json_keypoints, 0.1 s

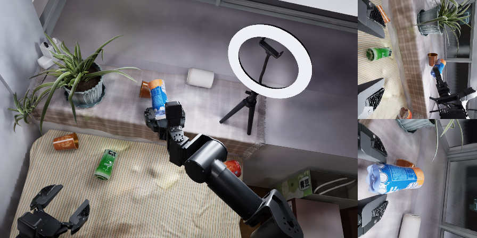R 670 16 271, 83 30 -47, 34 -94 1, 66. L 330 228 267, 87 -32 -38, -35 -94 0, 82. Camera 167 24 1144, 47 -8 -88, 11 -98 15
{"right": {"points": [570.4, -19.6, 327.7, 655.5, 56.5, 270.9, 684.7, -24.4, 271.4]}, "left": {"points": [225.5, 267.4, 312.6, 311.7, 180.5, 267.3, 347.4, 276.5, 266.9]}}

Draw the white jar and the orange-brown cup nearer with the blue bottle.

{"right": {"points": [553.0, -20.5, 325.0, 638.6, 52.9, 267.9, 665.9, -21.9, 268.2]}, "left": {"points": [225.5, 267.4, 312.7, 311.6, 180.4, 267.4, 347.4, 276.4, 267.1]}}
